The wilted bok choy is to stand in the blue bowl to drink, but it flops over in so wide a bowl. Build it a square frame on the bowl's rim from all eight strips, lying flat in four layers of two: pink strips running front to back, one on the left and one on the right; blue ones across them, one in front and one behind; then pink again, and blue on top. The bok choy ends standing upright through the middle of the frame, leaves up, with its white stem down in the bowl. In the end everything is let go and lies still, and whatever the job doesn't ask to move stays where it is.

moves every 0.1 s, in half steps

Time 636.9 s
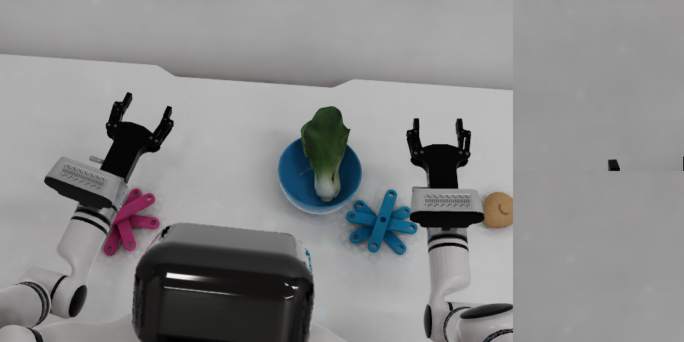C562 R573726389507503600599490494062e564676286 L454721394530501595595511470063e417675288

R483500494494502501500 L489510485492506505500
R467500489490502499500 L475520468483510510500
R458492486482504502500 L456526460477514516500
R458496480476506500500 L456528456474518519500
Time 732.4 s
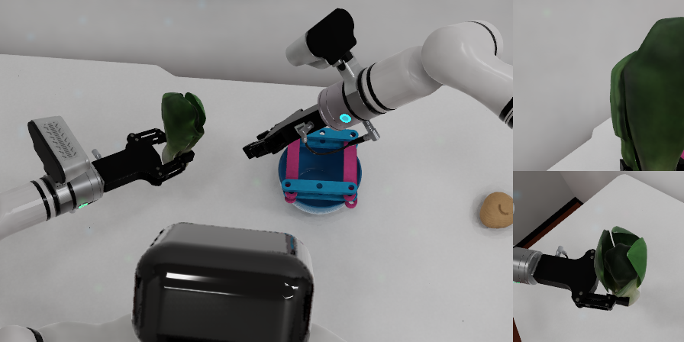C562 R496696360434575510555538574028e586635311 L470716371577531556559500419041e387645304

R461452492492526525500
R459450494492526525500
R457448494496524522500
R457448494496522520500e511512487
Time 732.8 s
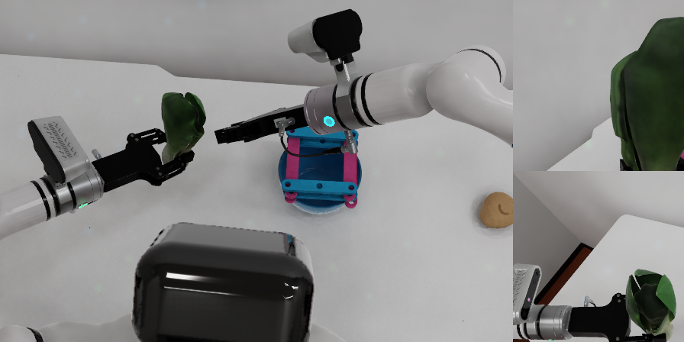C562 R488686359425564519560552562027e590636307 L470716371577531556559500419041e387645304

R475472494499510510500e503512494
R494494499
hold
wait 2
R486500517
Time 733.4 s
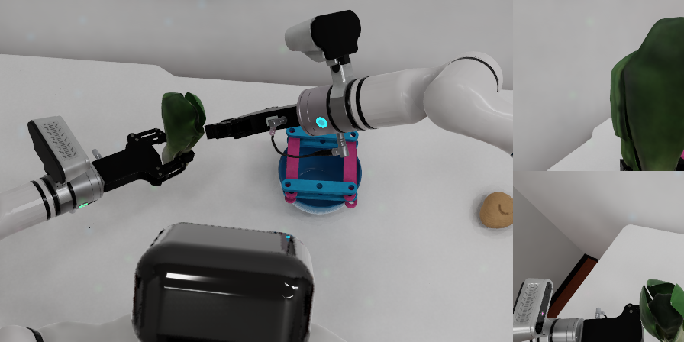C562 R485682359423560522560555558027e590638307 L470716371577531556559500419041e387645304

R471500537500500502500
R460500542
R459502536498500504500
R470500521
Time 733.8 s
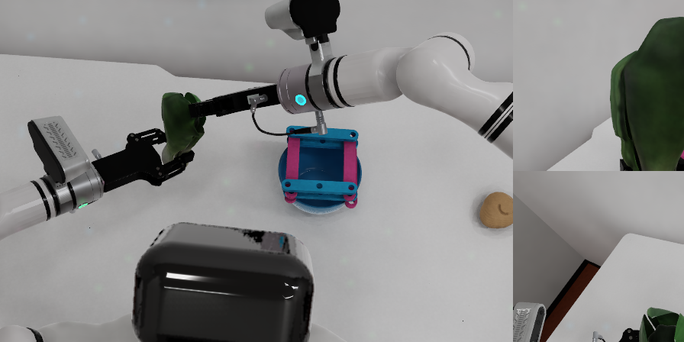C562 R479683367423559523559556558027e582639312 L470716371577531556559500419041e387645304

R475506510
R475510510
R475512508
R478510506
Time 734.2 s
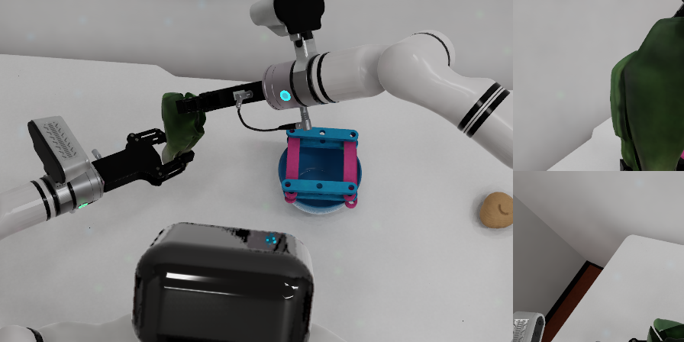C562 R475684369422559522559556558027e579640314 L470716371577531556559500419041e387645304

R486506503
R490506503
R488510503
R486510503
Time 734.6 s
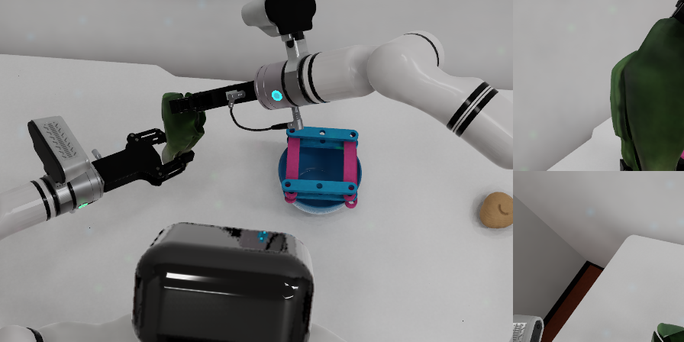C562 R472686370422559522559556558027e576641315 L470716371577531556559500419041e387645304

R486510501
R490508501
R494506501500498500473
R498502500500498500473
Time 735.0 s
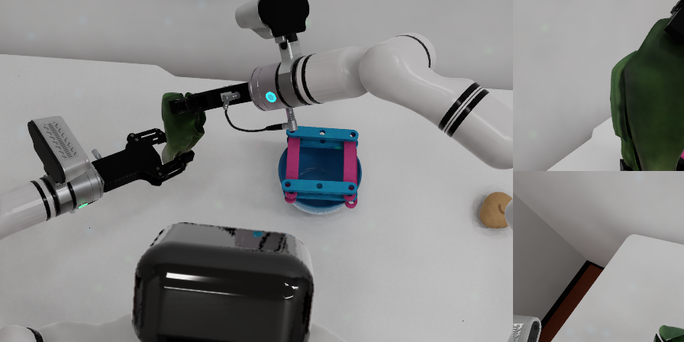C562 R471687370422559522559556559015e574641315 L470716371577531556559500419041e387645304

R498500498500500500486
hold
hold
hold
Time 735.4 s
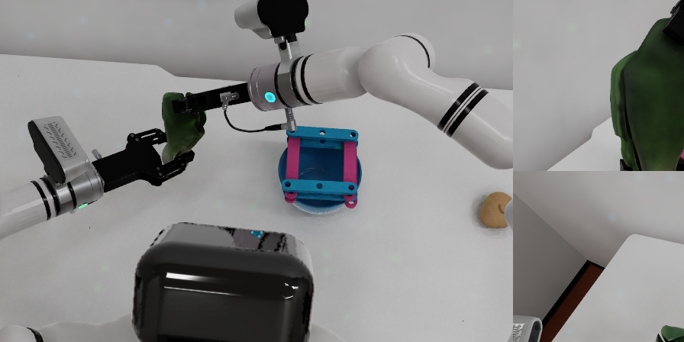C562 R470687370422559522559556558005e574641315 L470716371577531556559500419041e387645304

hold
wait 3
L500500500500500500522
L500500500500500500522
L500500500500500500517
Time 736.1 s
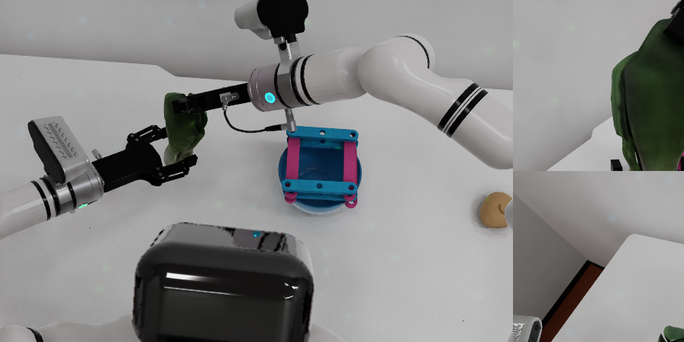C562 R470687370422559522559556558004e574641315 L470716371577531556559500419059e387645304

hold
hold
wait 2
L485494487
L467486475
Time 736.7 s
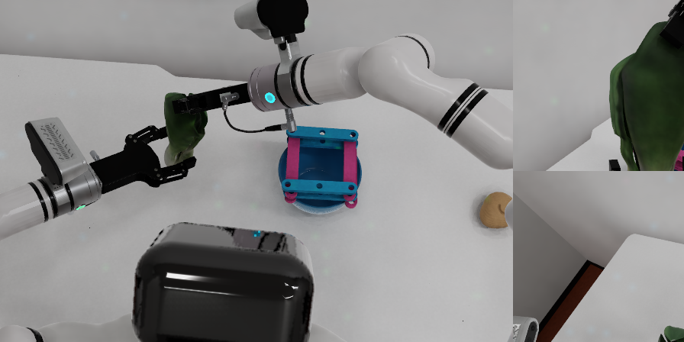C562 R470687370422559522559556558004e575641315 L468715369577531556559500419061e386643303

R518500502 L453484468498500502500
R538502502502500496498 L451482469497500506500
R559504504501502494498 L453482470495500509500
R569502505501502494498 L455486472495500509500
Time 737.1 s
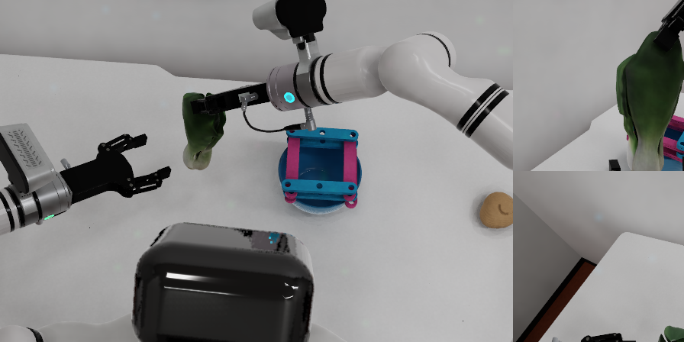C562 R477688370424560522560554559004e578641313 L460712364576534555559500419061e380636300

R557502507 L468492479497500506500
R557502505501504494498 L474492482496500504500
R565504504503504492498 L476492482
R557504507503502494498 L479494486498500504500
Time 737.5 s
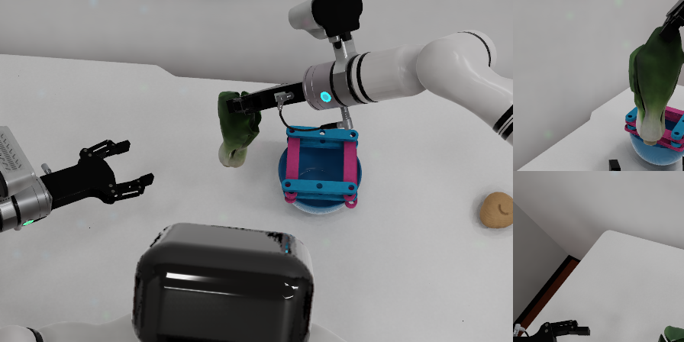C562 R490688371427564525564549559004e586639309 L454710360575538554559500419061e377630298

R559504504501502494498 L489496493
R567502504501504494498 L496498498
R559502504503504494498e524504480
R557502505503502494498e520504480
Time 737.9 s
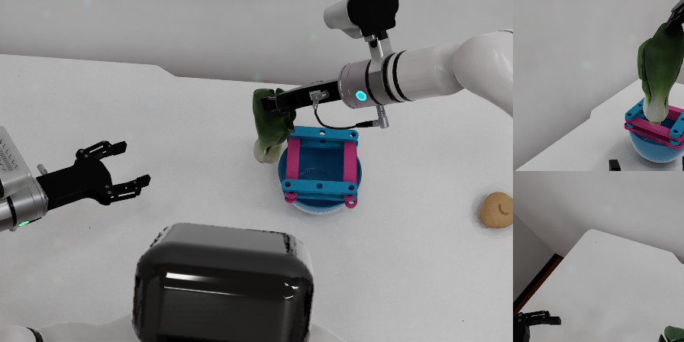C562 R501689372430566528567545559004e591638306 L454709359575539554559500419061e377629297

R560506502501502494498
R557504503499504494498
R549502503502502496498
R540500502502502496498
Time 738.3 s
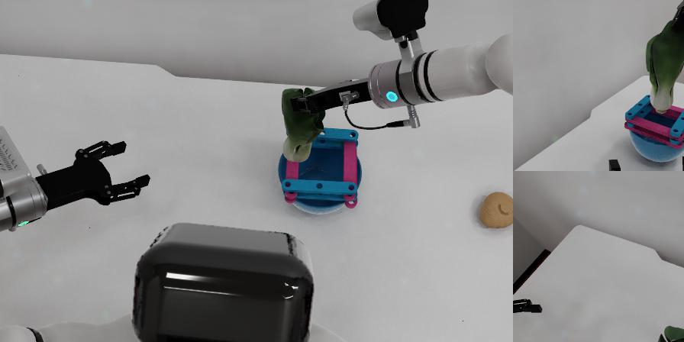C562 R513689373434569529569541559004e595637302 L453709359575539554559500419061e377629297

R536502502
R528500501
R520502502500500500498
R516502500
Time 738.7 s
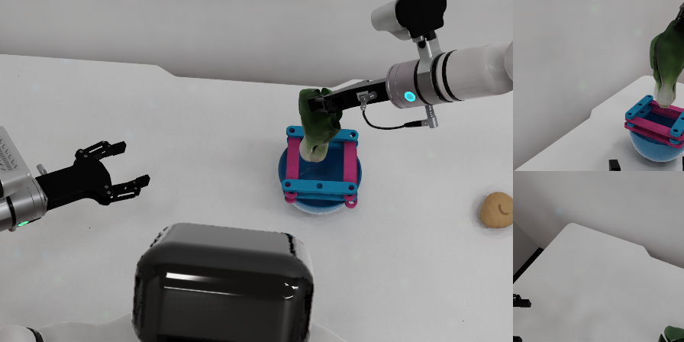C562 R518690373435570530570540559004e596636301 L453709359575539554559500419061e377629297

R516500500500502498498
R516500500
R516500500
R516500500
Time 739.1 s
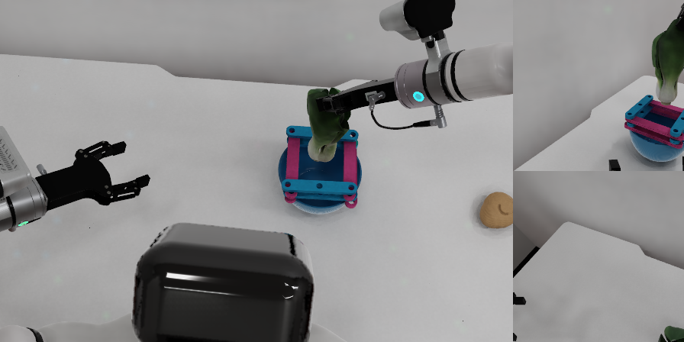C562 R521690373436571530571539559004e597636300 L453710359575539554559500419061e377629297

R512500501
R506500499
hold
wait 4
R498514504504500502498
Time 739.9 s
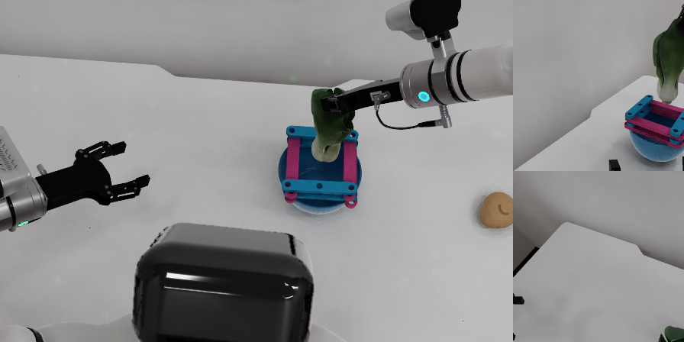C562 R522690373436570531571539559004e598636299 L453710359575539554559500419061e377629297

R497528506506502501498
R496546502
R496554498
R498558498
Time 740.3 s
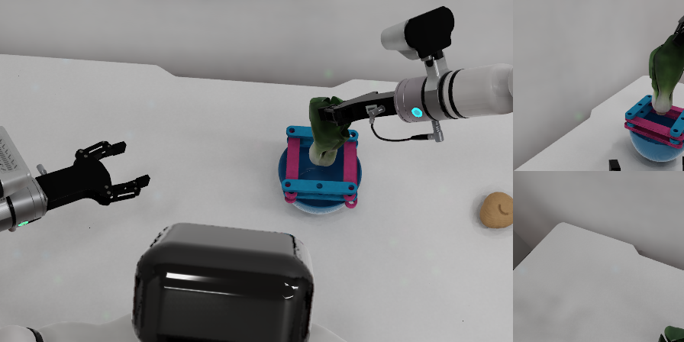C562 R522699374436569533571538559004e597642298 L453710359575539554559500419061e377629297

R498558498
R498558498
R498558498
R498558498
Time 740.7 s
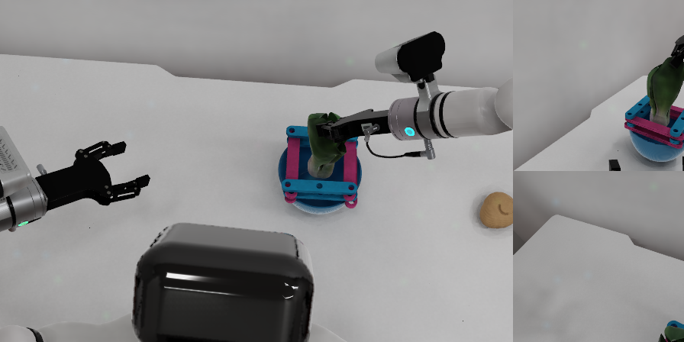C562 R522709374436569533571538559004e594647297 L453710359575539554559500419061e377629297

R496554498
R496534498e483528496
R496528498e485524495
R496530498
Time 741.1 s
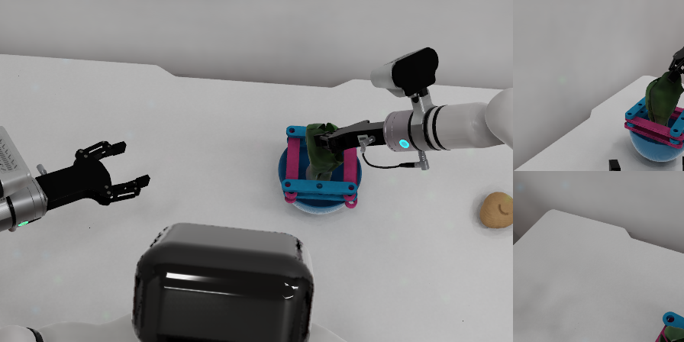C562 R522716375436569533571538559004e591652296 L453710359575539554559500419061e377629297

R498530496
R498524498
R498520498
R498516498
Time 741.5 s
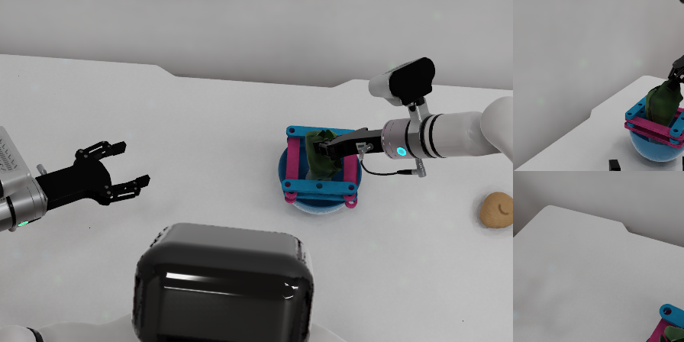C562 R522722374436569533571538559004e589655296 L453710359575539554559500419061e377629297

R498516498
R498516498
R496516498
R496510500
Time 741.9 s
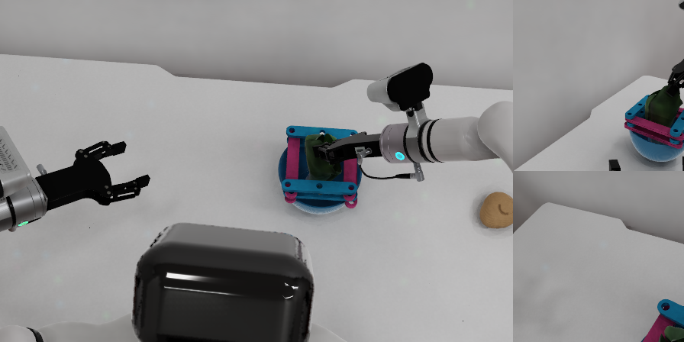C562 R522725374436569533571538559004e588656296 L453710359575539554559500419061e377629297

R498504498
hold
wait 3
R498500500500500502532
R498500500500500502532
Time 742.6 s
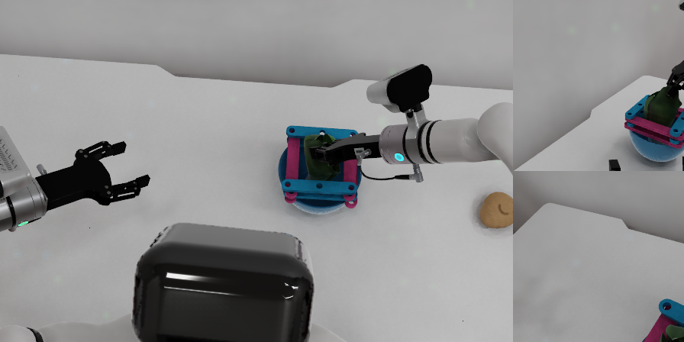C562 R522725374435569533571538559011e588656296 L453710359575539554559500419061e377629297

R500500500500500500523
R500500500500500500506
hold
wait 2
R514486495
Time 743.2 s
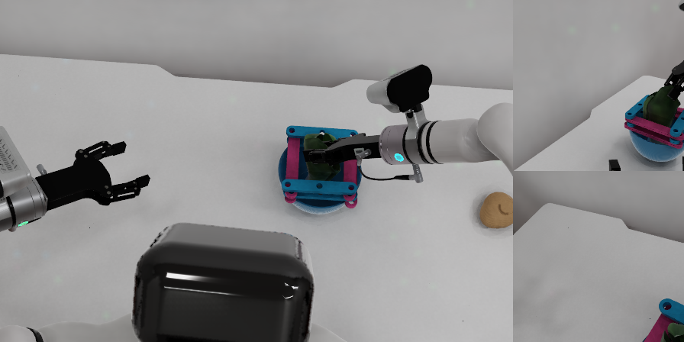C562 R522725374435569533571539559034e588657296 L453710359575539554559500419061e377629297

R525472488
R537454484
R542444482
R539438486
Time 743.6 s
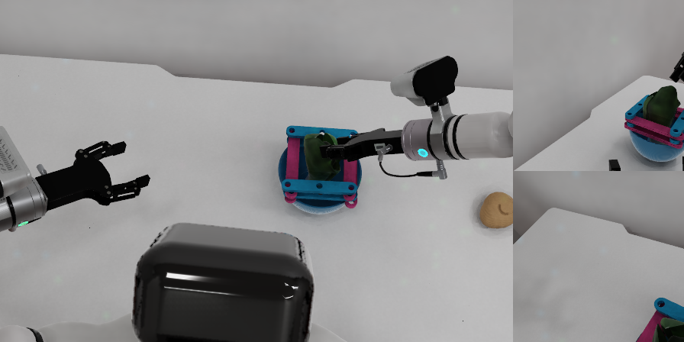C562 R527716371435569532571539559034e594653292 L453710359575539554559500419061e377629297

R533440487
R525446490
R521454490
R512474495
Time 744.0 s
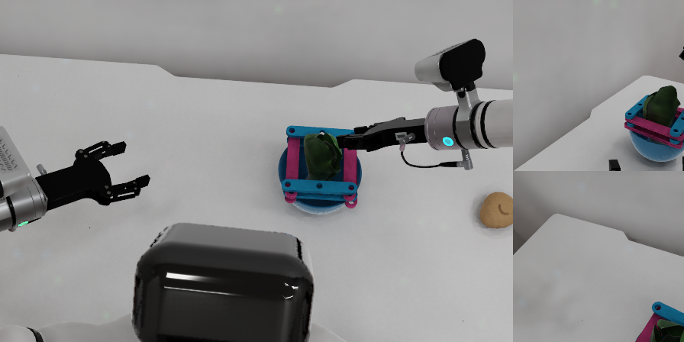C562 R533704369435569533571539559034e600646289 L453710359575539554559500419061e377629297

R506492497
hold
hold
hold
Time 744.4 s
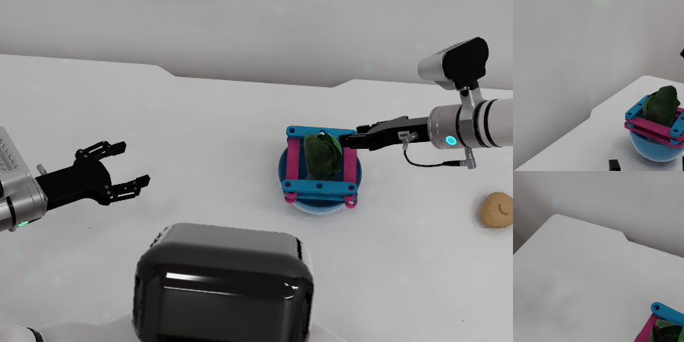C562 R533704369435569533571538559034e600646289 L453710359575539554559500419061e377629297

hold
hold
hold
hold
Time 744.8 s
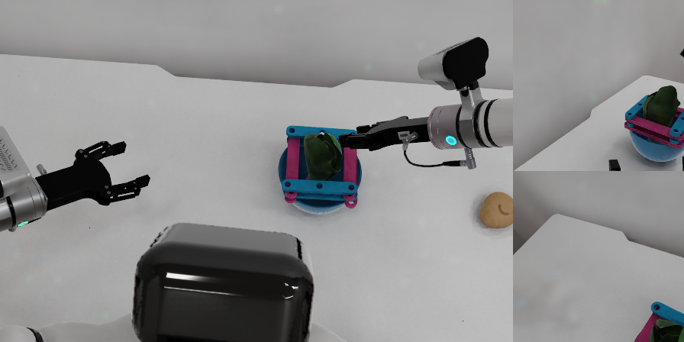C562 R533704368435569533571539559034e600646289 L453710359575539554559500419061e377629297

hold
hold
hold
hold
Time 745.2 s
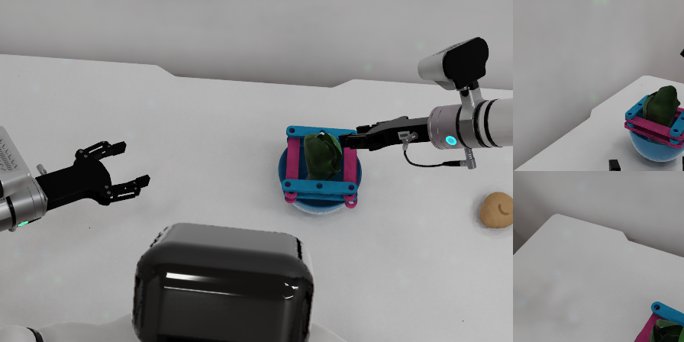C562 R533704368435569533571539559034e600646289 L453710359575539554559500419061e377629297

hold
hold
hold
